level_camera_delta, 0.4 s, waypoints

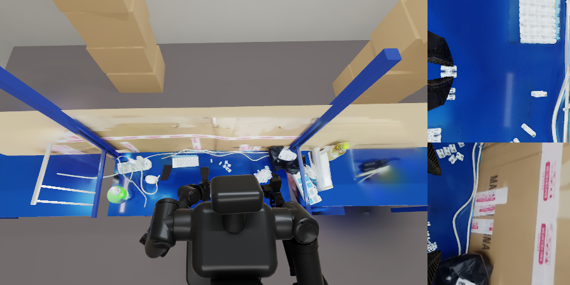R 271 1207 254, -14 59 79, 98 1 17, 95. L -57 1371 222, -1 94 35, 100 0 3, 16. Camera 1390, -1 94 34, 100 1 0

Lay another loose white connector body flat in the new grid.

L502486499499499500515
